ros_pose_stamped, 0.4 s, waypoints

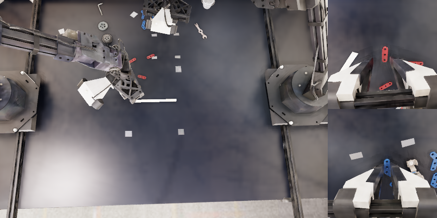R 276 -43 17, 0 4 -100, 22 98 3, 8. L 42 90 18, 1 -1 -100, 79 61 1, 26. Camera -232 -22 785, 25 -1 -97, -3 -100 0
right_pose: {position: {x: 0.2758, y: -0.0426, z: 0.0173}, orientation: {x: -0.110, y: -0.994, z: -0.018, w: 0.003}}
right_gripper: {position: 0.0083}
left_pose: {position: {x: 0.0419, y: 0.0904, z: 0.0180}, orientation: {x: 0.440, y: 0.898, z: 0.000, w: 0.008}}
left_gripper: {position: 0.0263}

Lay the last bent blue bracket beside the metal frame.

right_pose: {position: {x: 0.2839, y: -0.0408, z: 0.0213}, orientation: {x: -0.120, y: -0.992, z: -0.027, w: -0.003}}
right_gripper: {position: 0.0016}
left_pose: {position: {x: 0.0400, y: 0.0945, z: 0.0100}, orientation: {x: 0.446, y: 0.895, z: 0.008, w: 0.003}}
left_gripper: {position: 0.0265}
